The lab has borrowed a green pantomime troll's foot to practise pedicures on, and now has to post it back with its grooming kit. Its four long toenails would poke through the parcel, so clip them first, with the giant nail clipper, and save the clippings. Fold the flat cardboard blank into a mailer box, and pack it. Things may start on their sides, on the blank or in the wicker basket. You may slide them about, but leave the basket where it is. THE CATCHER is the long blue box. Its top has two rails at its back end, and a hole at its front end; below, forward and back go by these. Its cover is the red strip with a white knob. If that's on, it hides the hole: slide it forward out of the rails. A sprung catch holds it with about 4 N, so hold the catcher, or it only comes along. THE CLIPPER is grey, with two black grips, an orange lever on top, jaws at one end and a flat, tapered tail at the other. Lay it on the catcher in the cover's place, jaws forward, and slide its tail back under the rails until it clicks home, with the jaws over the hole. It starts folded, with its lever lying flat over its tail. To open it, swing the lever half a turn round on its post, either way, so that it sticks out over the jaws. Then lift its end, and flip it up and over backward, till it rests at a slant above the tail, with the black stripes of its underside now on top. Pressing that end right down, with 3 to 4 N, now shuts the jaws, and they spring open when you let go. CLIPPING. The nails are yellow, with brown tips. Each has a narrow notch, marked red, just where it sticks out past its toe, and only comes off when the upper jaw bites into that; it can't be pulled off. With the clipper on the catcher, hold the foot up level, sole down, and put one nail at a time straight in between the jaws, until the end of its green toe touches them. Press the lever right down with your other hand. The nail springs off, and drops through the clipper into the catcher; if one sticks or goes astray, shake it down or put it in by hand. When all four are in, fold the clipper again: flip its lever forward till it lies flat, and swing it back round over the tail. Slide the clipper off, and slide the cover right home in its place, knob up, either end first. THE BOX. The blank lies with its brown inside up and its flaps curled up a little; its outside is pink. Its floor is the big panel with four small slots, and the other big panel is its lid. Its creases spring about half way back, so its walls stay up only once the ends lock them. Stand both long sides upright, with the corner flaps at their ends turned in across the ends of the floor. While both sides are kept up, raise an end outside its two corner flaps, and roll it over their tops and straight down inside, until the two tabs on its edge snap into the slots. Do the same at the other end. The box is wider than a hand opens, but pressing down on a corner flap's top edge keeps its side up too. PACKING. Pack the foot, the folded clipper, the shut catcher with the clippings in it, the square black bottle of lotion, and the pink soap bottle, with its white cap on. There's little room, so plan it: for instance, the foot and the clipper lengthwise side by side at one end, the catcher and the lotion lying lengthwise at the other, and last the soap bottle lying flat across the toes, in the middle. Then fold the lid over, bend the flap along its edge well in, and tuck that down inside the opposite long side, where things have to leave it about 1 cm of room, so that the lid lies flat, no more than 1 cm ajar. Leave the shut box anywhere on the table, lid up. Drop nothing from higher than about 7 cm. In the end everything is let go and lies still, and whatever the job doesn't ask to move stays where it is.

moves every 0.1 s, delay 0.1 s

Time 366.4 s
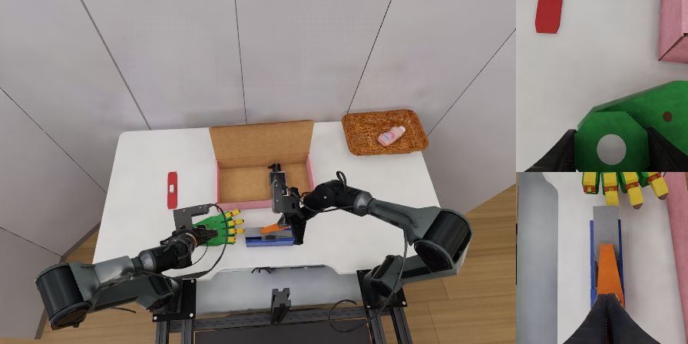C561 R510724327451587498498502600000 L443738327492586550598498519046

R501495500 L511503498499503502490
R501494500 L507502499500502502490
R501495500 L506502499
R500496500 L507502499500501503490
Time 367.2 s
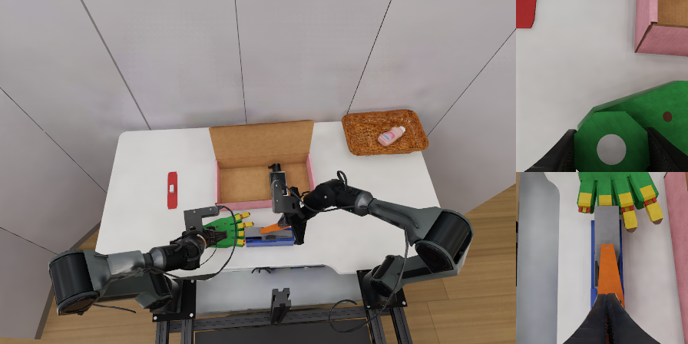C561 R510723327451587498497501600000 L450739326494587550599497516046

R500498501 L502502500500501504490
R500498500 L501501500500501503490
R500498500 L498501500500501503490
R500498501 L497502500500501503490
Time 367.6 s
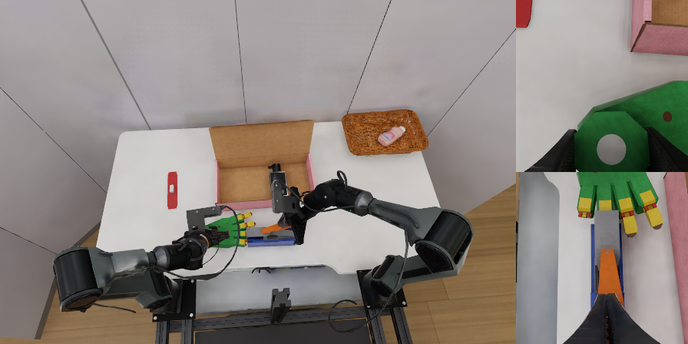C561 R510723327451587498497501600000 L452739326494587550599498516046

R501498501 L497502500500501503490
R501498501 L497502500500501503490
R501498501 L497502500500501503490
R500498501 L497502500500501503490
R500498501 L497501500500501503490
R500498501 L498501500
L497501500
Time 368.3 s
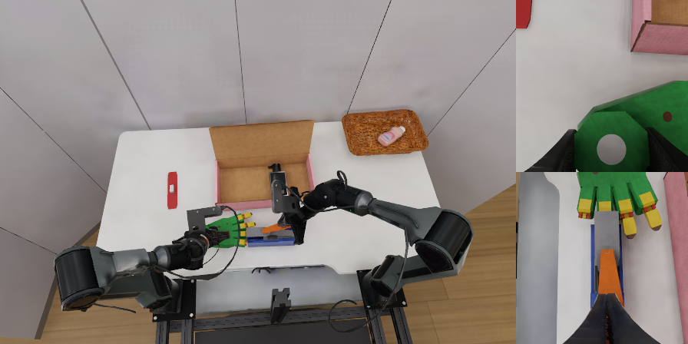C561 R510723327451587498497501600000 L452739326494587550599498515046

L497501500
L497500500
L497501499
L497501499
L497501500
L497501500
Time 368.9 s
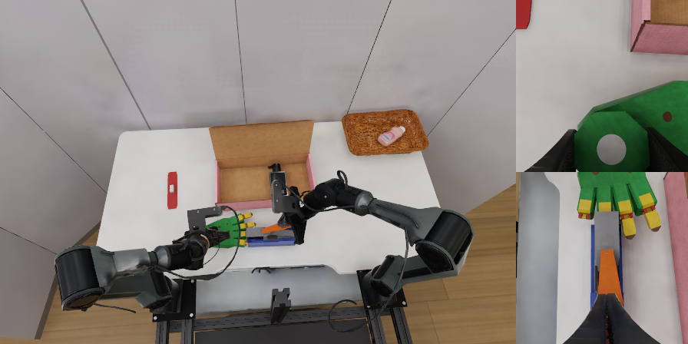C561 R510723327451587498496501600000 L452739326493587550599499515046

L497501500
L497501500
L497501500
L497500500
L497500500
L497500500
L498500500
L498500500
L498500500
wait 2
L500500499
L501501499
R505504501 L502501500
R509507502 L502500500
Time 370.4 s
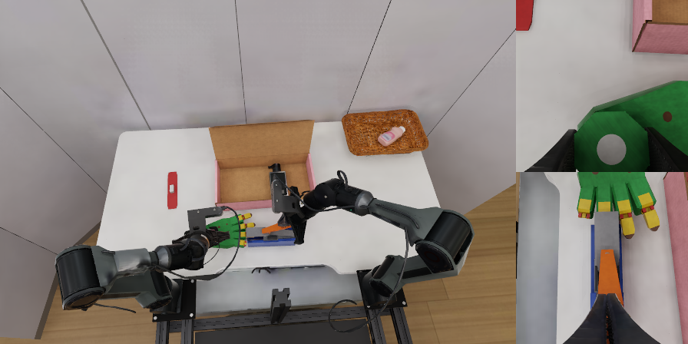C561 R510723327451587498496501600000 L451739326492586550599500515046

R514514501 L501500500
R515520499
R513523499
R511524500
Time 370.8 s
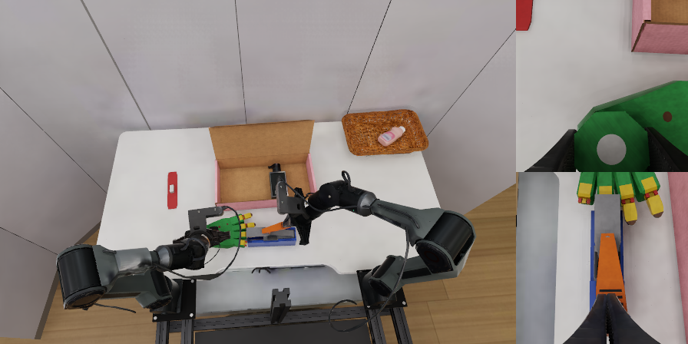C561 R514726327452588497495501600000 L452739326492586550599500515046

R509527500
R507531499
R505532499
R505532498
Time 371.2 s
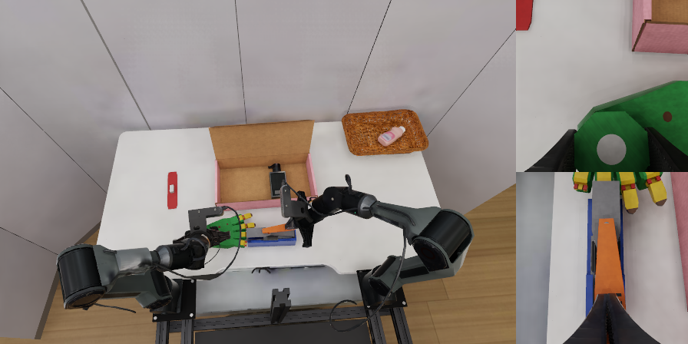C561 R516732327450586498495499600000 L452739326492587550599501515046

R505524498
R506519497498501498500
R506515496498501497500
R506515495497501497500
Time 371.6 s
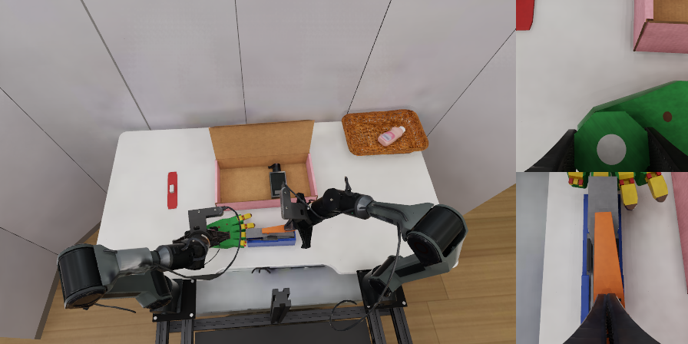C561 R515736328448585499496498600000 L451739326491587549599501515046

R507515495497501497500
R507515496498501497500
R506508496498501496500
R505501496497501496500
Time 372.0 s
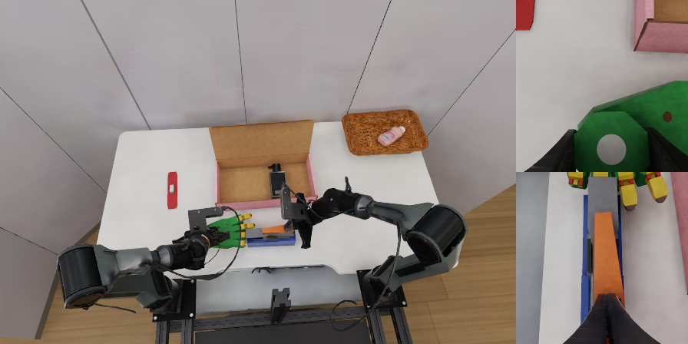C561 R515736328448585499496498600000 L451739326491587549599501515046

R504490496497501497500
R502480497498500497500
R495473498 L491499500
R490472498 L481500500
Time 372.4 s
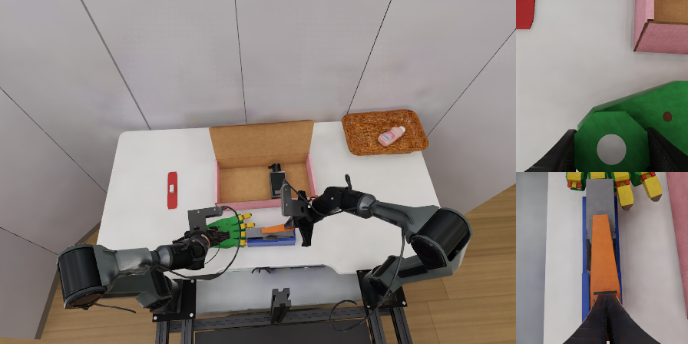C561 R515731328450586499498499600000 L451739326492586550599500516046

R489477497 L473501500
R489482496 L469503499499502502490
R494491496 L478504496499510503490
R497497497 L488505492498517502490
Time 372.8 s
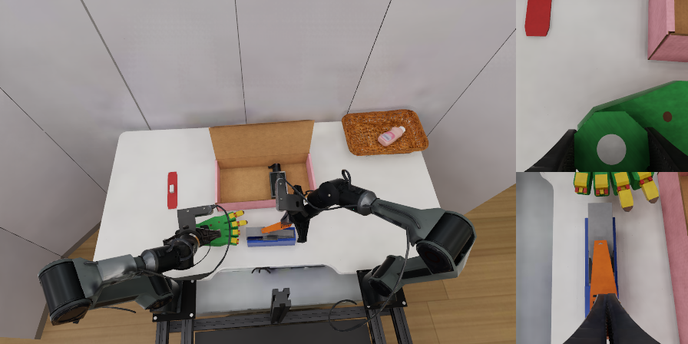C561 R512723328451587499498500600000 L444738327493586551599498515046

R499500498 L501505492498517502490
R499500498 L509505493498514502490
R499500498 L514504495498507501490
R499501498 L515504496498504501490
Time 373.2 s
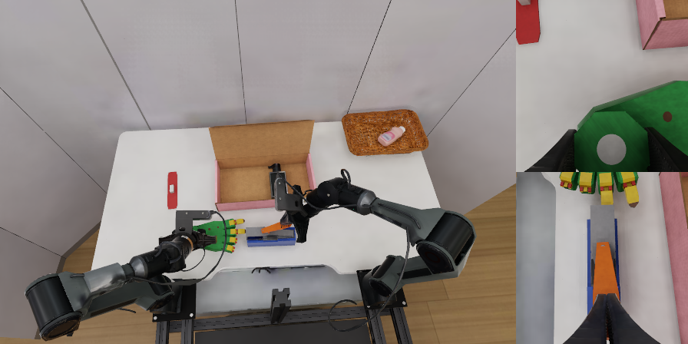C561 R512723328451587498498501600000 L444738325500586551600500500046

R499501498 L515503498
R499501498 L509502499
R499501498 L507501500
R499501498 L507501500
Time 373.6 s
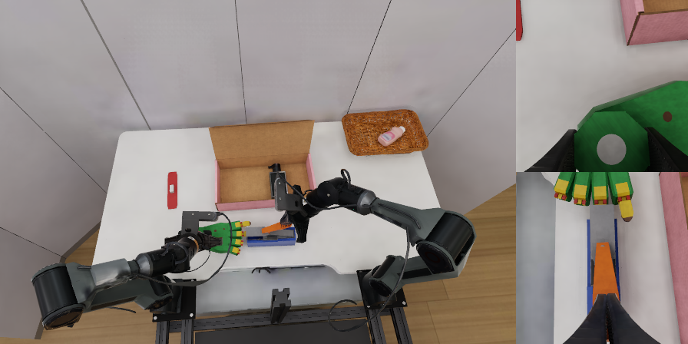C561 R512723328451587498498501600000 L448738325502586550600499498046

L509501501
L509501501
L509501501
L506501501
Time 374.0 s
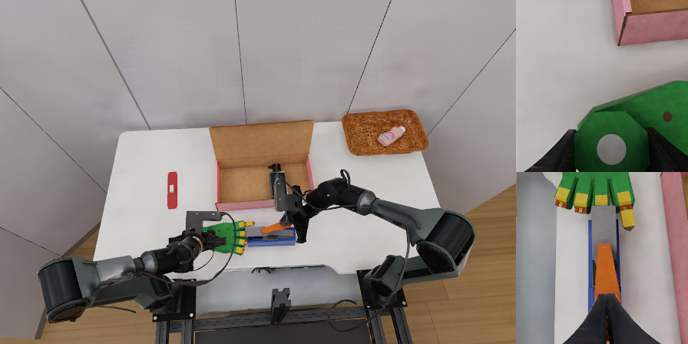C561 R511723328451587498497501600000 L451738325503586550600498498046

L503501501
hold
hold
hold
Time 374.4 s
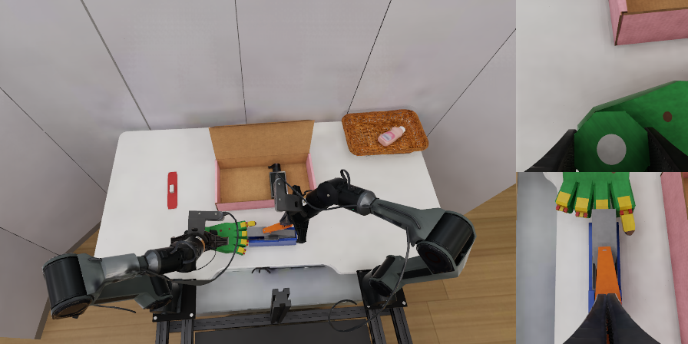C561 R511723328451587498497501600000 L452739325502587550600499498046

hold
hold
hold
hold
hold
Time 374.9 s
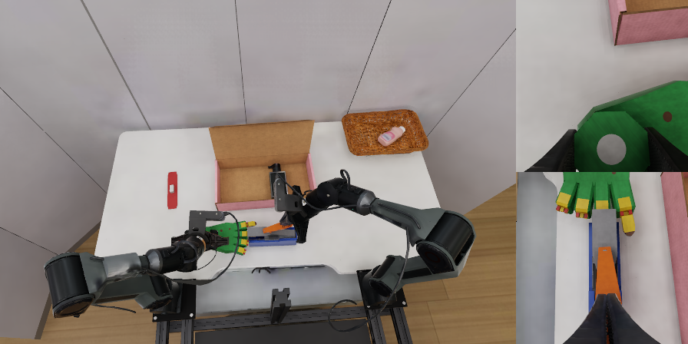C561 R511723328451587498497501600000 L453739325502587550600500497046

hold
R504503500
R508506500
R512513500
R515519499
R514522500
R512523502
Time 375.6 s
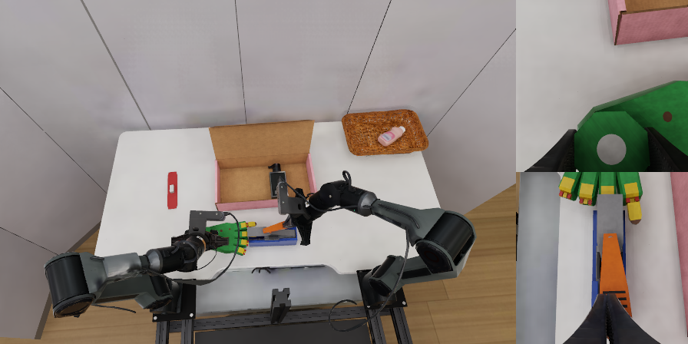C561 R515727327452588496495502600000 L453739325502587550600500497046

R510526502
R509528501
R507528501
R506528500
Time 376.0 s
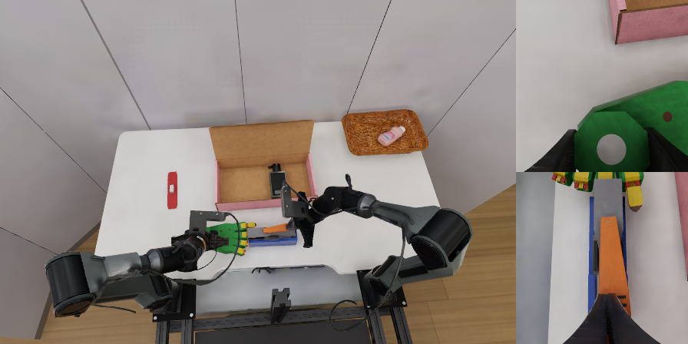C561 R516733327450587497495501600000 L452739325501587550600501496046

R506522499
R507516499
R508514498499502497500 L503499500
R509514498499502497500 L503499500
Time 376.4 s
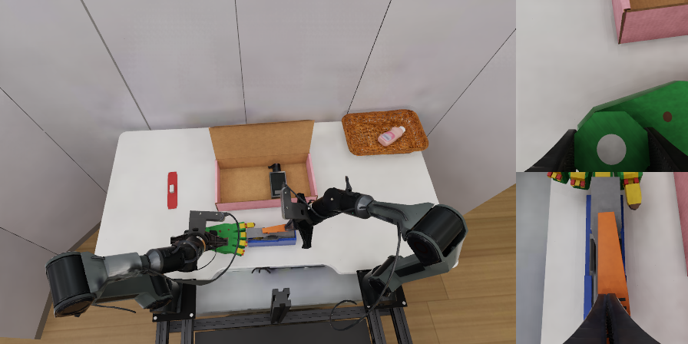C561 R515736328448585498495499600000 L452739325500587550600502497046

R509514497499502497500 L502499500
R509514497499502497500 L502499500
R509508498499501496500 L503499500
R508501498499501496500 L503499500
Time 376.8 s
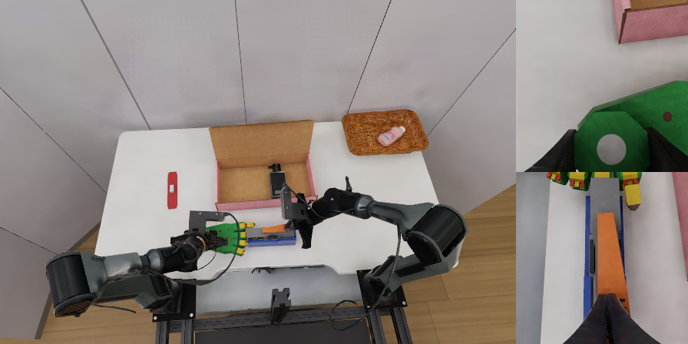C561 R515736328448585498496499600000 L452739325500587550600502497046

R506490498498502497500 L502499500
R504479499499501497500 L502499500
R498471500 L494499500
R492468500 L486499500
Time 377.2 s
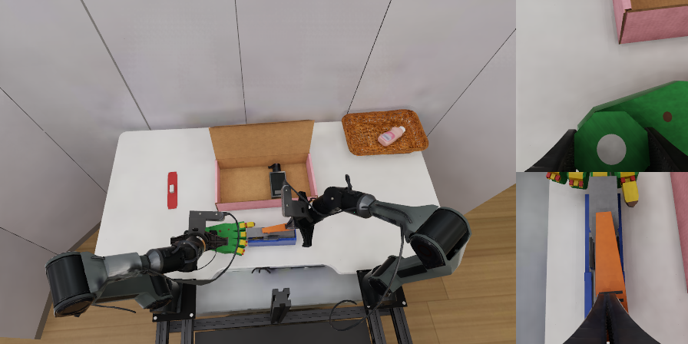C561 R516732328450587498497500600000 L452739325500587550600501498046

R490474500 L476501500
R490479499 L469503499
R495487499 L478504493499509501490
R499493499 L489504487499516501490
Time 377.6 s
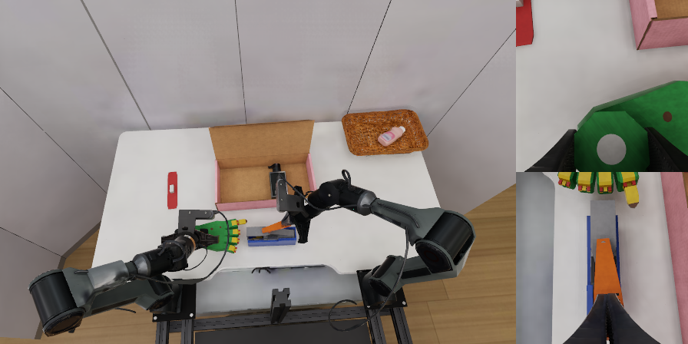C561 R512724328451587498498501600000 L444738326501586551600500499046

R501496500 L503504487499516500490
R501496500 L512503490499513500490
R500496500 L517502494499507499490
R500496501 L518502496499504499490
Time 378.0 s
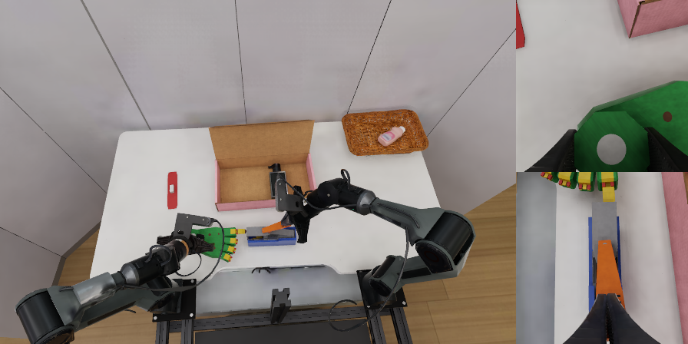C561 R512724328452588498497501600000 L444738323508586550599500484046

R500496501 L516502499
R501496501 L511501500
R501497500 L510500500
R501497500 L510500500
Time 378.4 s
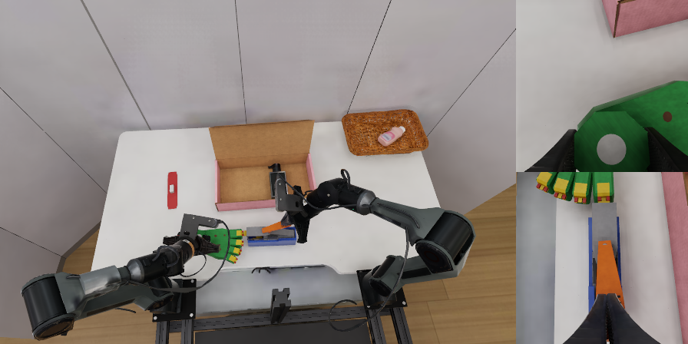C561 R512724328452587498497501600000 L448739322509586550598499483046

R501497501 L510500500
R501497501 L510500500
R501497500 L510500500
R501497500 L507501500
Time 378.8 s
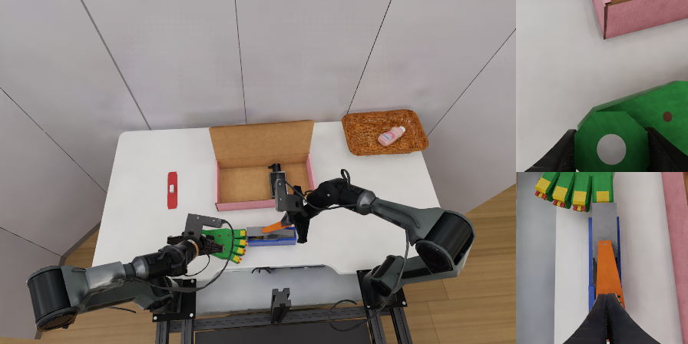C561 R512724328452587498497501600000 L452739322510586550598499482046

R501497500 L504500500
R501497500 L502500500
R501497500
R501498500
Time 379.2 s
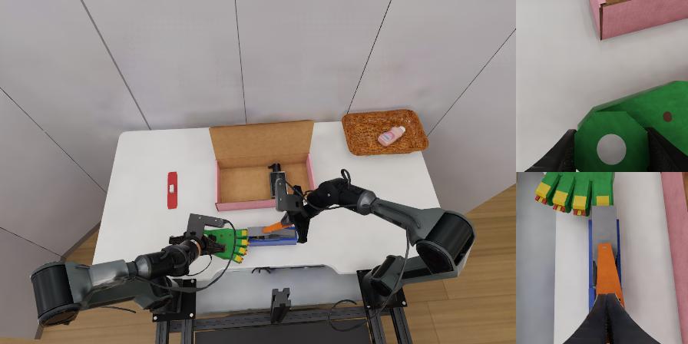C561 R512723328451587498497501600000 L453739322510586550598499482046

hold
hold
hold
hold
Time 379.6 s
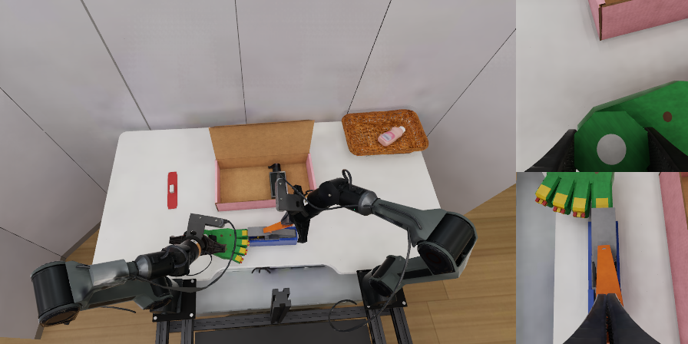C561 R512723328451587499497500600000 L453739323510586550598499482046

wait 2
L501501500
L502501500
R504505502
R508510504
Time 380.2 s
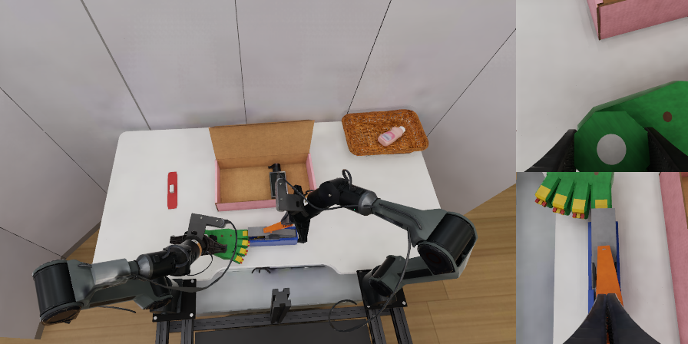C561 R512723328451587498497500600000 L453739323509586550598500481046

R511516503
R511519502
R509521503
R508523503
